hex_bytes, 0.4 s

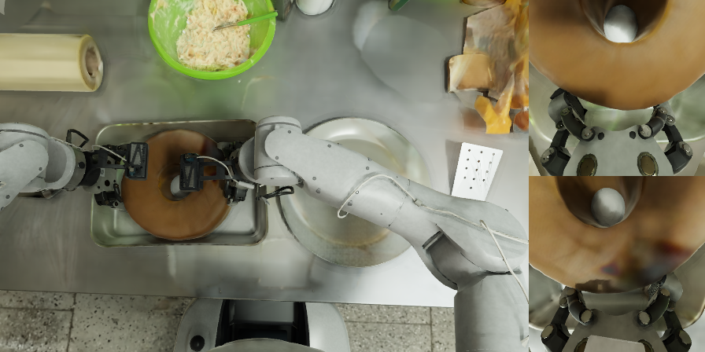R -84 797 146, -44 90 -1, -2 0 100, 120. L -279 797 137, 45 89 1, 2 0 -100, 120. Camera 822, 0 98 18, 100 0 0

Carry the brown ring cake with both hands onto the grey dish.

8727FE72D80080080000686F7F5725800800800004
